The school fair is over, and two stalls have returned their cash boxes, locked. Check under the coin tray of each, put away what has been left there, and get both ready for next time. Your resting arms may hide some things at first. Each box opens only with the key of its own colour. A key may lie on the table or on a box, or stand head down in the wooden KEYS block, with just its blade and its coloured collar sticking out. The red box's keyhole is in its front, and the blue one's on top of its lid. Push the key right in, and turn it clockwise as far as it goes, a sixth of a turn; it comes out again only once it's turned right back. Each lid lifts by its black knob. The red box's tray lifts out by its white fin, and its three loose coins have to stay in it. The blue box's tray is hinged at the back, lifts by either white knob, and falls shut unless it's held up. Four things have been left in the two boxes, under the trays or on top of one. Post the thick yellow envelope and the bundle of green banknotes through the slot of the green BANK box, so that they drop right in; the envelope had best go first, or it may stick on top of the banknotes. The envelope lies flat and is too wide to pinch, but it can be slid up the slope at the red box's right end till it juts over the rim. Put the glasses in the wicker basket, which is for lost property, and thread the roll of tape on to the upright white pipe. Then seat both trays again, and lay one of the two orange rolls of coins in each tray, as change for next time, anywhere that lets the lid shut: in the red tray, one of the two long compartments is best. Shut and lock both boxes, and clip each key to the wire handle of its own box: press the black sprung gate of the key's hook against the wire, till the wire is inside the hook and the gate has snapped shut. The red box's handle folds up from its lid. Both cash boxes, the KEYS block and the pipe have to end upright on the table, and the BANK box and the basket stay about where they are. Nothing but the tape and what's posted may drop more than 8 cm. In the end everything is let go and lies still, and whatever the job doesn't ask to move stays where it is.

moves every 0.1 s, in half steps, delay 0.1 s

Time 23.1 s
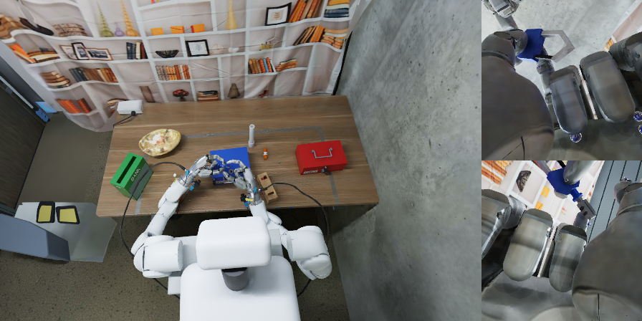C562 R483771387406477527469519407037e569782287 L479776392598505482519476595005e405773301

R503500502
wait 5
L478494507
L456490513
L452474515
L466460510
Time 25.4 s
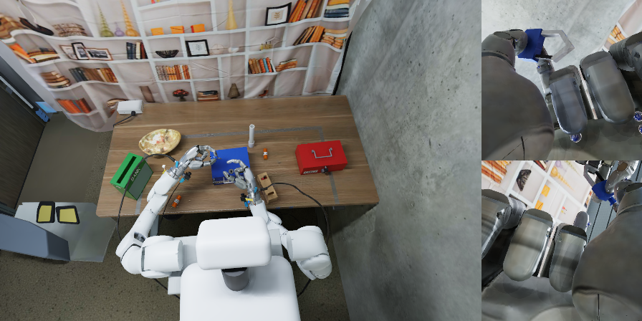C562 R483771388406477527469519407037e569782287 L471759394598507481520475595005e394766299

L566448458530524524497e493484534
L591430437548534536497e489474551
L599432418563538547497e486466561
L594446412575538557497e483456569
L578466418585536567497e482446571
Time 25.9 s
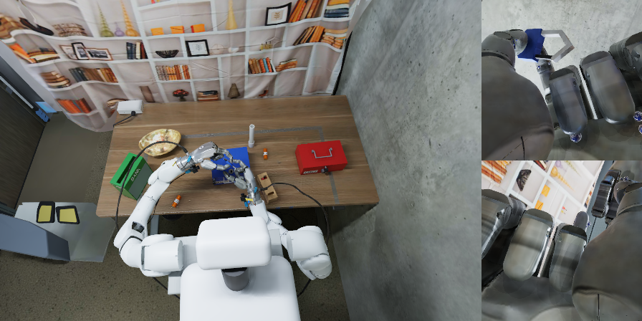C562 R483771388406477527469519407037e569782287 L492750377580552469557455569005e391760309

L553482439591530572497e481438572
L527492472596520572497e481432569
L504492505600512570497e481428562
L485478531599504565497e482428553
L475458549593498556497e483430545
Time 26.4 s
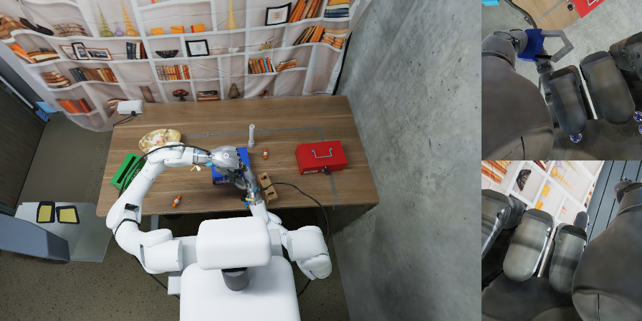C562 R483771388406477527469519407037e569782287 L497751373531593518590465526005e387747323

L471440555585496545497e486434537
L474432550573494535497e489444529
L481438538556494525497e492456521
L489456519534496514497e495472514
L495478507513500506497e498486506
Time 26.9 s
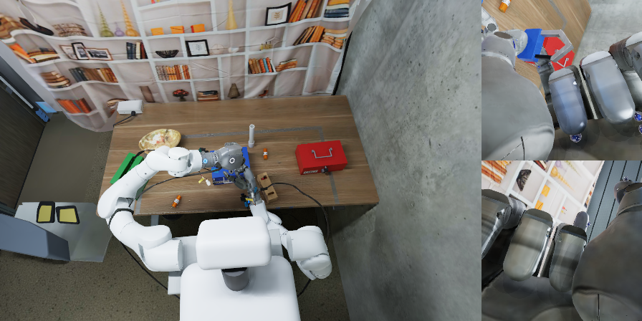C562 R483771388406477527469519407037e569782287 L491739385499569573598484515005e385734330

L499494502
hold
hold
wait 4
R525506493 L500516503
R549512486 L500532507
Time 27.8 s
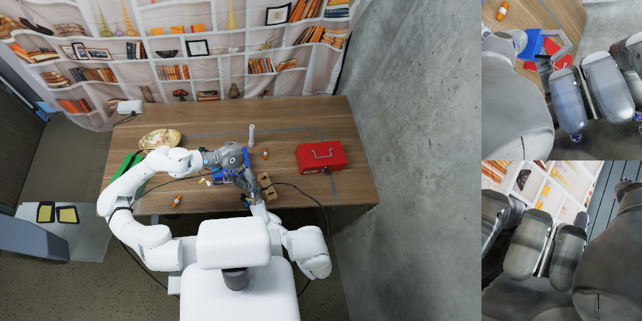C562 R484771387406477527469519407037e570781286 L491738386499568574598485515005e385733330

R563518493496504492500 L499544504
R563516500496506485500 L499542504
R565512509493510478500 L501542506
R565512516493510475500 L501542506
R562510517492510473500 L501544506
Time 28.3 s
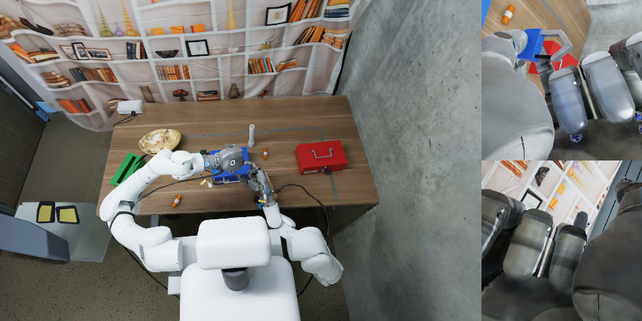C562 R500776388406492533466518408037e583776280 L490749389499567574598486515005e385739327

R563508518492510473500 L499542504
R565508516492510473500 L499542504
R563508518494508474500 L501542506
R563510518493508475500 L501544506
R563510518491508474500 L501542506
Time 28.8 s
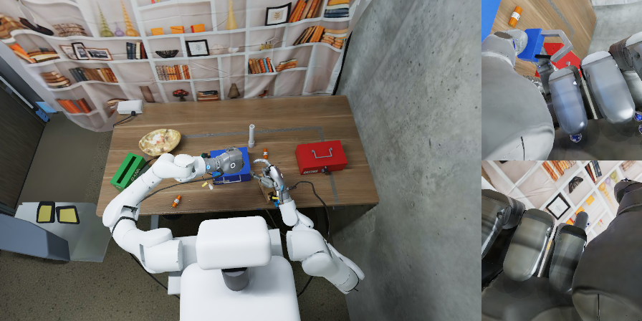C562 R516779393410516540463520409037e597766274 L490759391499567574598486515005e386745322

R563510518491506474500e553448491 L499542504
R563508518491504474500e551446497 L499542504
R563510518491504474500 L500544503
R563512518493504475500 L502544504
R563512518493504475500 L502544504
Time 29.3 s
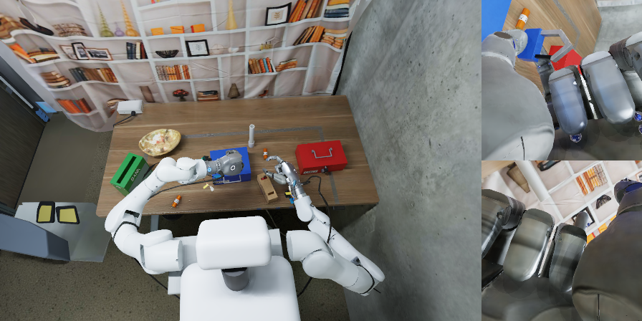C562 R532782397418539541464520409037e608754272 L490769394499567574598486515005e387750318

R565512519492504477500 L502544504
R565510519492504477500 L502544504
R565512519492502477500 L502544504
R565512519492502477500 L502546504
R568512521492502477500 L502544504
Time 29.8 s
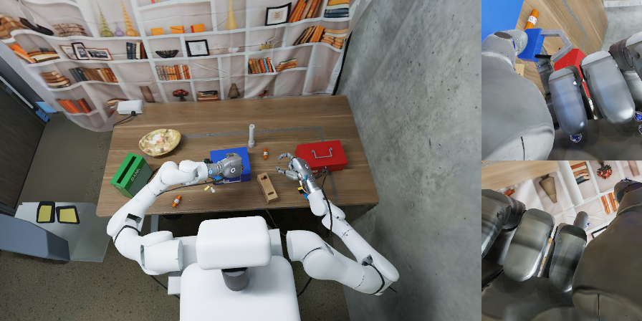C562 R545786401427556539466520408037e614745272 L489778396499567574598486515005e388753315

R544506514495502487500 L503528500
R538506512495502489500 L503524500
R536510511494500488500 L502524504
R543508516495500487500 L502528501
R528504510499500492500 L501518498
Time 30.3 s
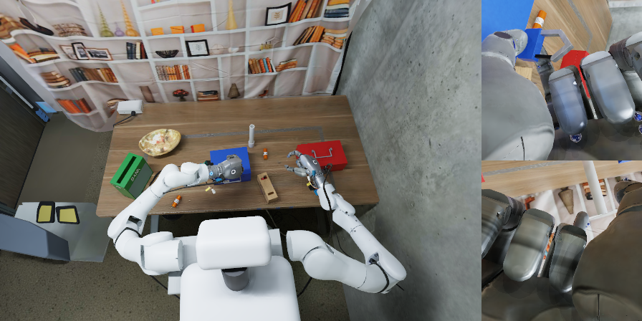C562 R557788405435567536468519407037e617739273 L489785397499568574598486515005e388755313

R523504506497500493500 L501514498
R521506505497500493500 L502514501
R521504508497500493500 L500516500
R518506505 L500514500
R518504505498500496500 L500512500
